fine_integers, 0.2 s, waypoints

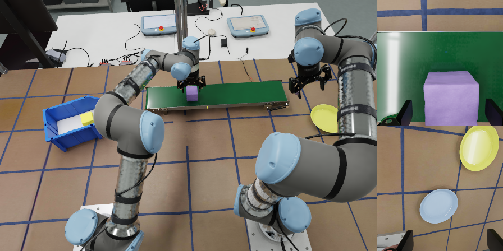R 433 -521 357, -27 -37 -89, 13 -93 34, 88. L 667 -47 128, -1 1 -100, 0 -100 -1, 87. Camera -124 -11 1096, 51 -1 -86, -5 -100 -2
43325,-52051,35669,27421,1125,-4113,8759,66685,-4724,12771,-31349,-75,94,8725

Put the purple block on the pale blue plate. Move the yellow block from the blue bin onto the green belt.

43783,-51175,35302,27443,1130,-4091,8760,65822,2,18704,-31351,-304,8,8720
